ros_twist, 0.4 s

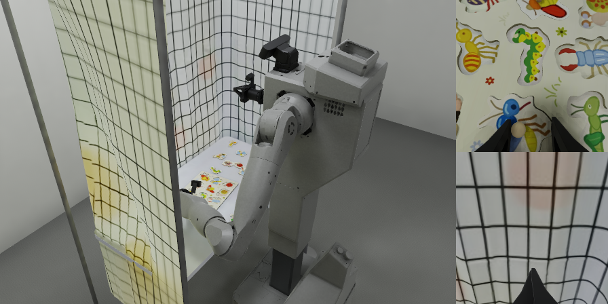R 508 -241 409, 100 2 -2, 2 -100 0, 0. L 388 227 21, 19 -63 -75, -94 -33 3, 35. Camera -586 1283 1305, 49 -66 -56, -80 -60 0

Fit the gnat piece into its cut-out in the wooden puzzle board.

right_twist: {linear: {x: 0.000, y: 0.000, z: 0.000}, angular: {x: 0.00, y: 0.00, z: 0.00}}
right_gripper: {position: 0.000}
left_twist: {linear: {x: -0.019, y: -0.080, z: 0.066}, angular: {x: 0.01, y: 0.01, z: -0.24}}
left_gripper: {position: 0.036}
